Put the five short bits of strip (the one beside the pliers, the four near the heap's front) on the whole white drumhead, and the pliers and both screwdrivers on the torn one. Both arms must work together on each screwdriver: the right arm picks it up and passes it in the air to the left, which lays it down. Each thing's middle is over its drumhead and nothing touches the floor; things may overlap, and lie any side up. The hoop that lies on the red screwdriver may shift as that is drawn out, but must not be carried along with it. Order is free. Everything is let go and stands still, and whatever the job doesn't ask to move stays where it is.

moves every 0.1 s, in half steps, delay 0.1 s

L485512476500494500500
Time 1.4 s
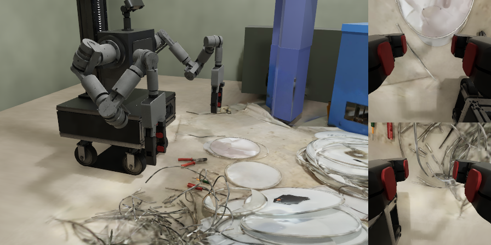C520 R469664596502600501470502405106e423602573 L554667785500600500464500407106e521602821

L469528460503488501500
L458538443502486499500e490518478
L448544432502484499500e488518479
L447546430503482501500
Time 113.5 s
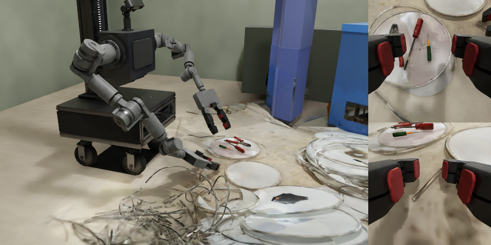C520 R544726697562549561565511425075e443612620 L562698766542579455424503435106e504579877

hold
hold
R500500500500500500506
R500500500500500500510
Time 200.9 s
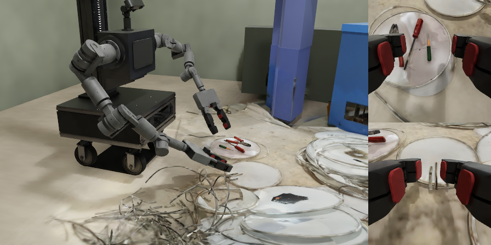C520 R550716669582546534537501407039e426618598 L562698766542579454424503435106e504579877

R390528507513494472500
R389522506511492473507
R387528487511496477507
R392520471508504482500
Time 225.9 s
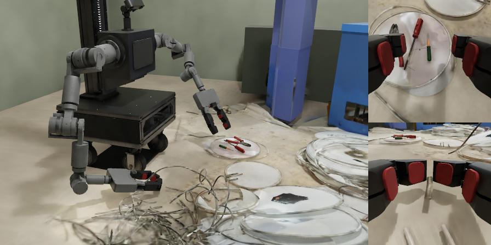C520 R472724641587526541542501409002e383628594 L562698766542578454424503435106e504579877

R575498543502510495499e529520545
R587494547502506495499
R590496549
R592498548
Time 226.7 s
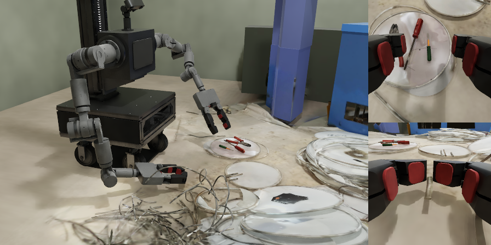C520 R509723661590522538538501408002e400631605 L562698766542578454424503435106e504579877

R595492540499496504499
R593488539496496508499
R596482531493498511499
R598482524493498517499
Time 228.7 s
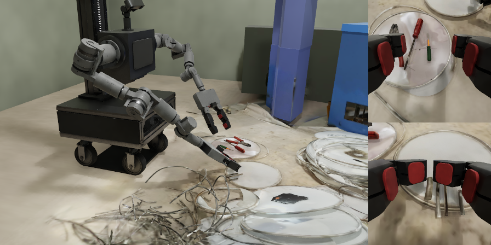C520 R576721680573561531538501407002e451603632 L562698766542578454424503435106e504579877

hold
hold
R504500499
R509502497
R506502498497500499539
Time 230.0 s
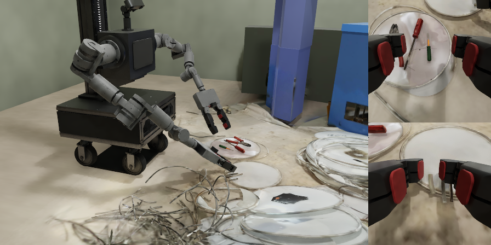C520 R563720682574558535541503409041e436612609 L562698766542578454424503435106e504579877

R397460426507508472508e341578383
R375480417509508465506e356560405
R382524444511502471500
R390532482511494471500
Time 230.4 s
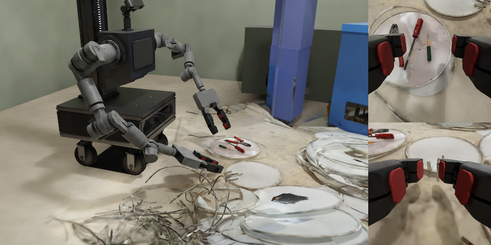C520 R543718669585540535538501407034e417623599 L562698766542578454424503435106e504579877

R390522490510496475507
R391522475508500482508
R399514460506508487500
R403506450504514492500
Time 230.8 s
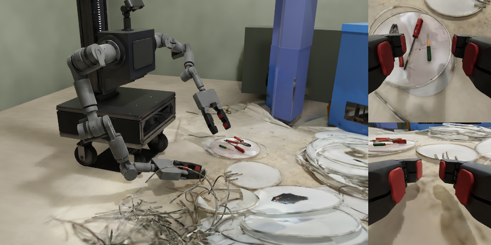C520 R520723664590525537538500407037e404630606 L562698766542578454424503435106e504579877

R408504438501520497507
R416500430501524502509
R420502418506528504540
R425500414508530504540
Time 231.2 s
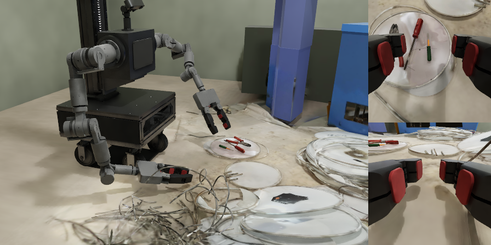C520 R500722648595524519519504402084e387632605 L562698766542578454424503435106e504579877

R429500415513532506528
R430500412517534507528
R432498410515534507505
R433498409514532510500
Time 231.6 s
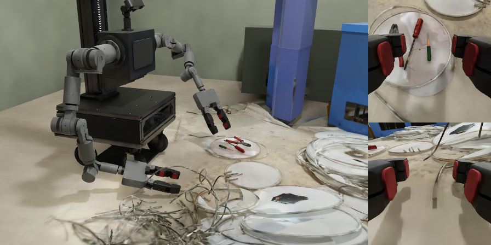C520 R485722629596528498493515401106e374629600 L562698766542578454424503435106e504579877

R437496412514530514500
R440494415512528517500
R455498433511524519500e468462441
R470502447511520524500e480462444
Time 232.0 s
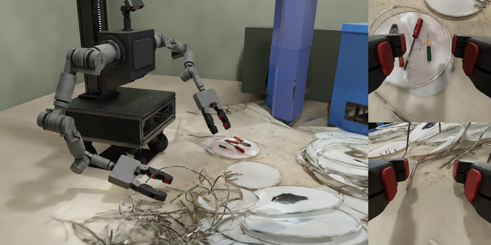C520 R475720614591539483473521406106e366623592 L562698766542578454424503435106e504579877

R485502459509514524500
R493502469509508524500
R499502473508504523500
R503502478509502520500
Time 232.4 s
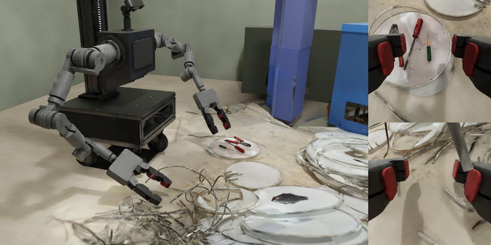C520 R474721608581556480463521409106e363616582 L562698766542578454424503435106e504579877

R502502489506502511500
R499502496
hold
hold
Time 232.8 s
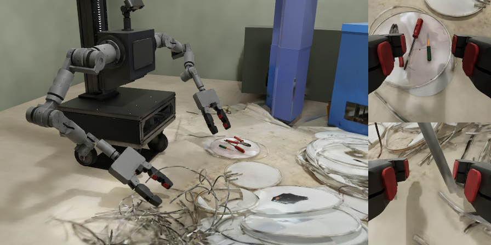C520 R475720605578559480461522410106e362613579 L562698766542578454424503435106e504579877

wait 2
R499506503499500498500
R499512504499500496500
R499512504
R499510503
R500508500
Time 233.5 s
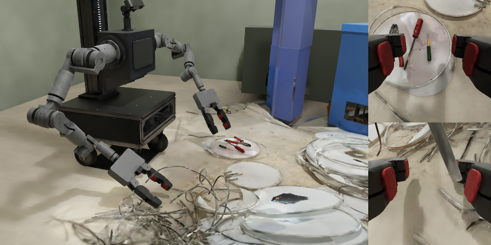C520 R474723605579558480462521410106e363614580 L562698766542578454424503435106e504579877

hold
hold
hold
R505502507497496492500
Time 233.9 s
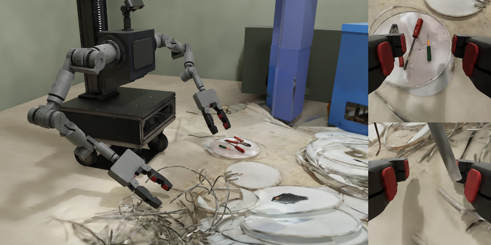C520 R474723605579558480462521410106e363615581 L562698766542578454424503435106e504579877

R512502515495490487500
R513502519495490485500
R509502520494492483500
R511500524496494482500
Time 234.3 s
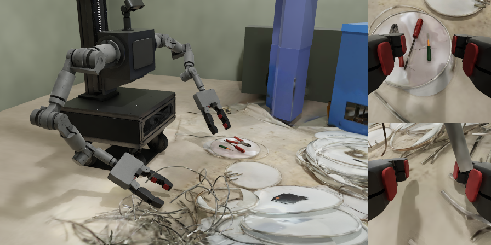C520 R477724608587546483471520407106e366619585 L562698766542578454424503435106e504579877

R515500529496494484500
R510500522499496490500
R510502516499498492500
R515500518499498492500
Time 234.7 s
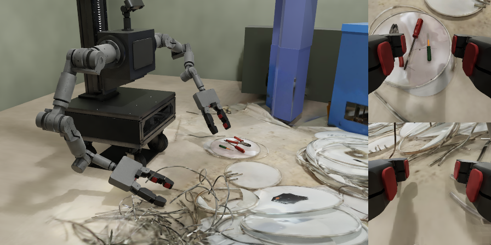C520 R478724611591539484475520405106e368624591 L562698766542578454424503435106e504579877

R514500521501498491500
R511502517502498493500
R510502516501498496500
R510500516501498496500
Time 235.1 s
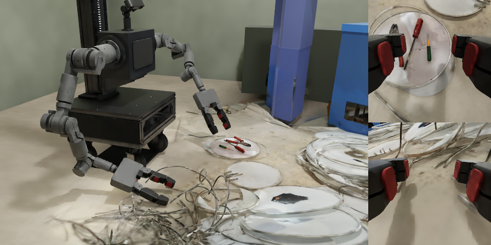C520 R481724615593534486478521405106e371627597 L562698766542578454424503435106e504579877

R510500516
R509500514501498496500
R510500509
R508502510
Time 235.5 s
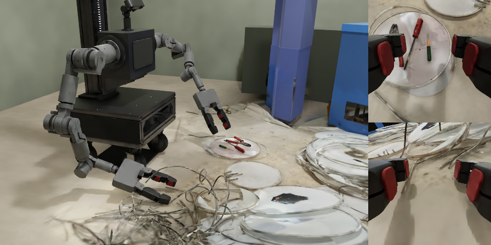C520 R483724617594532487479521404106e372629600 L562698766542578454424503435106e504579877

R506502511501500497500
R505502507
R504500505502498499500
R505500507
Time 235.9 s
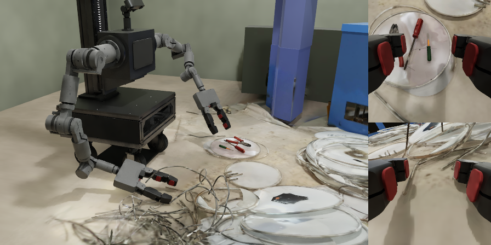C520 R484724618594531487480521404106e374630602 L562698766542578454424503435106e504579877

R503502509501498497500
R503502508
R505502507
R504502505502498499500
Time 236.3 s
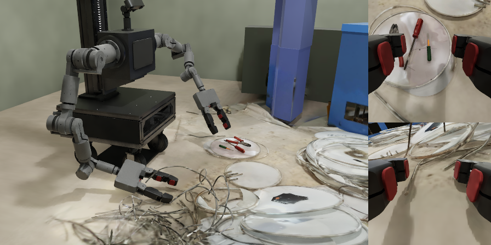C520 R485724620595530488481522404106e374630603 L562698766542578454424503435106e504579877

R502502506
R502502506
R502502506
R502502506502498499500
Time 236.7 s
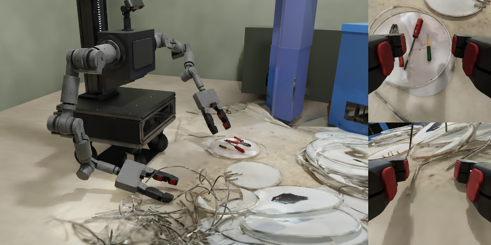C520 R486724621595529489482522404106e375630603 L562698766542578454424503435106e504579877

R502502506
R502502506
R502502506502498499500
R502502506
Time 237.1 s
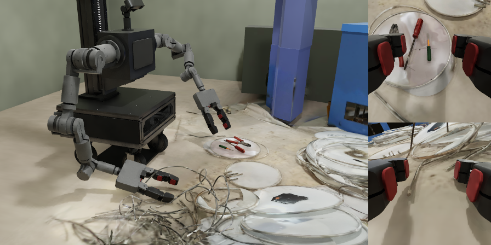C520 R486724621595529491484521404106e375630603 L562698766542578454424503435106e504579877

R503502508
R502502506502498499500
R501502504
hold
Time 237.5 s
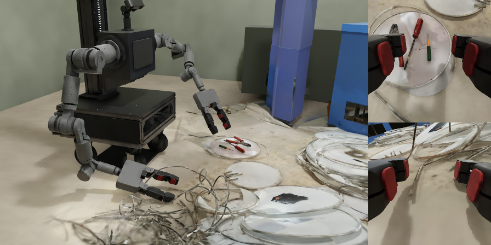C520 R487724622596528492485521403106e376631604 L562698766542578454424503435106e504579877

hold
hold
R500500500500500500500
hold
R500500500
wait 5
R503492501501500497500
R504482501501500496500
R486486486501508502500
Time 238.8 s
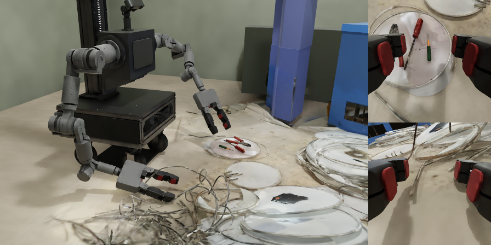C520 R487723623596527492486522404106e375630603 L562698766542578454424503435106e504579877

R468494471503516509500
R464498466504518511500
R464498466502518512500
R481500481500510506500
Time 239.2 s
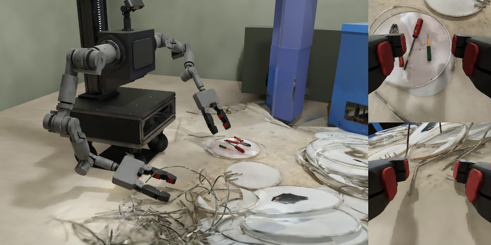C520 R480721618592534482473523407106e370628600 L562698766542578454424503435106e504579877

R494502494
hold
hold
hold
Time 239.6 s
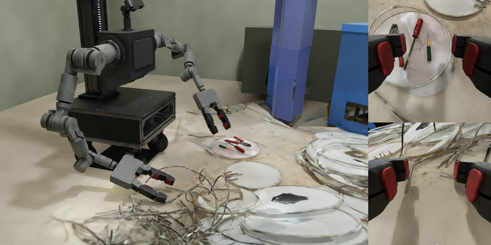C520 R479722617592535481472523407106e368627598 L562698766542578454424503435106e504579877

R500498487499500504500
R498500477500500506500
R499502479500498506500
R500506487
R499510492
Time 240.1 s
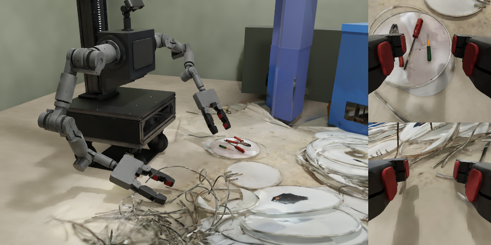C520 R479722613590539481471522407106e368625595 L562698766542578454424503435106e504579877

R499510496
R500508500
R500506500
hold
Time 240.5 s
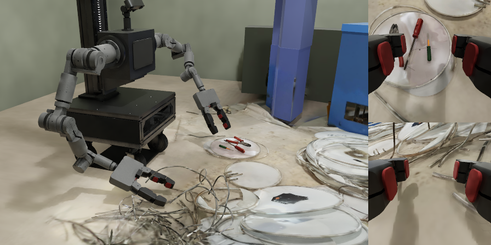C520 R479724612590539480471522407106e368625595 L562698766542578454424503435106e504579877

R500504500
hold
R502502512501498497500
R506500523502496495500
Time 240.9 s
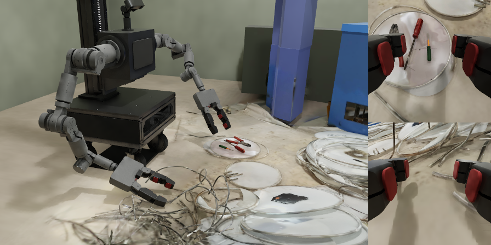C520 R479724612591538481471521406106e369626595 L562698766542578454424503435106e504579877

R508500527504496494500
R506500528504496494500
R506500530504496494500
R511506554506492492500e518520538
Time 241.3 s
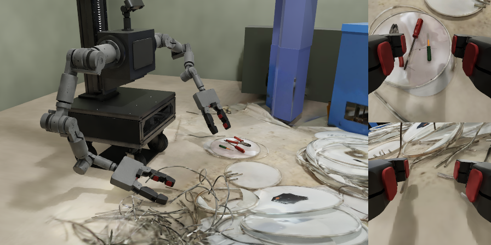C520 R480724615592534483475522406106e370627598 L562698766542578454424503435106e504579877

R505500537502494495500
R497502533503494497500
R497502527501494497500
R492502526501494497500
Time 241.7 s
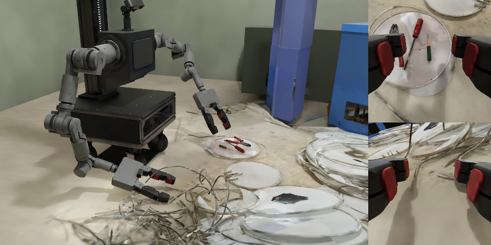C520 R481724622594531488480523405106e372629602 L562698766542578454424503435106e504579877

R486502526501494497500
R486502526502492499500
R485502522502488499500
R481504519500484500500
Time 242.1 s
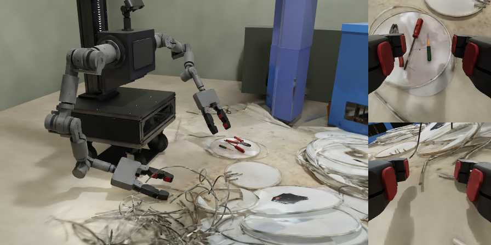C520 R478723628595530495487524404106e372629601 L562698766542578454424503435106e504579877

R481504511499474503500
R479504501499464504500
R476506494498462507500
R476506494496464508500
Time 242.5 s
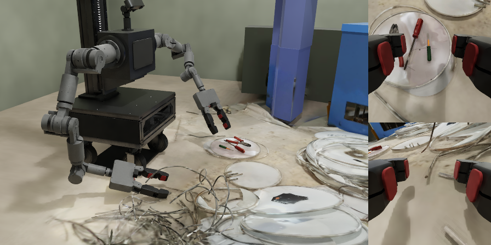C520 R475724630593532517510522403106e374625591 L562698766542578454424503435106e504579877

R480504503497472503500
R478506514500480500500
R489504510503492501500
R489502517503494501500
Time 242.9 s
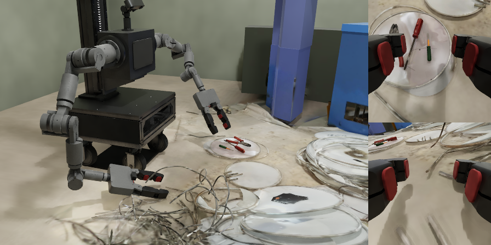C520 R471724630589533530524520405106e377621584 L562698766542578454424503435106e504579877

R483504523502494499500
R482504526502494499500
R485502524503494501500
R487502524
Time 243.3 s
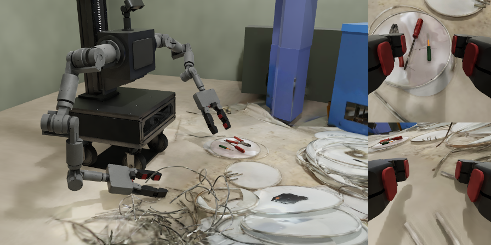C520 R469724635588532534529520406106e377622584 L562698766542578454424503435106e504579877

R490504520503498503500
R488504519
R489504517503498501500
R491504516
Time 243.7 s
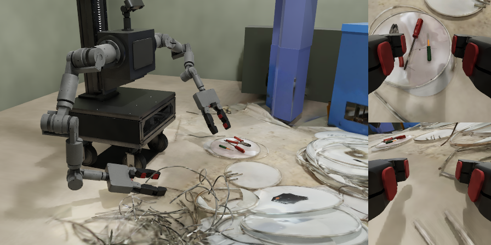C520 R467724638588532536530520407106e377622585 L562698766542578454424503435106e504579877

R491504516503498503500
R492504513
R492504513
R492504513503498501500
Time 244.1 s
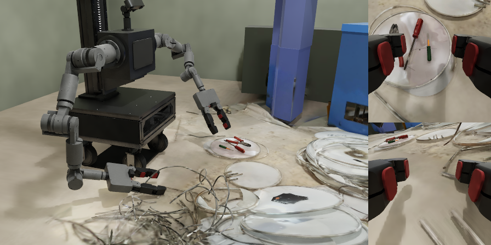C520 R466724641587532537532520407106e377622585 L562698766542578454424503435106e504579877

R491506512
R494504508
R494502508
R494504508503498503500
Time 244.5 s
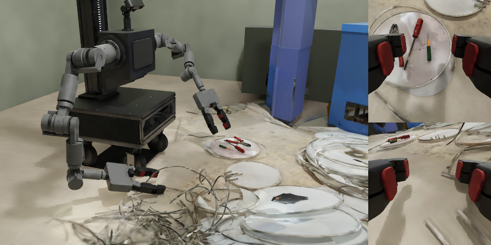C520 R466724642587532537532520408106e377623586 L562698766542578454424503435106e504579877

R493504509
R494504508
R494504508
R494504506
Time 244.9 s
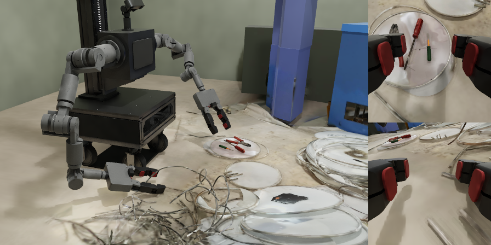C520 R465724643587532538533521408106e377623586 L562698766542578454424503435106e504579877

R494504506
R494504506
R494504508
R494504506
